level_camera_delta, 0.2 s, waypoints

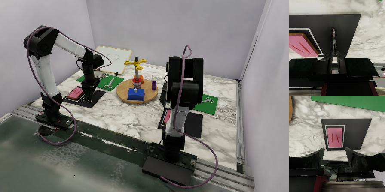R 144 581 698, 10 95 30, 95 0 -31, 81. L -324 645 876, 0 100 1, 94 0 -34, 17. Camera 673, 0 59 80, 100 0 0

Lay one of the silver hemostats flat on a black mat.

R500500500500500500501 L504510510501499500483
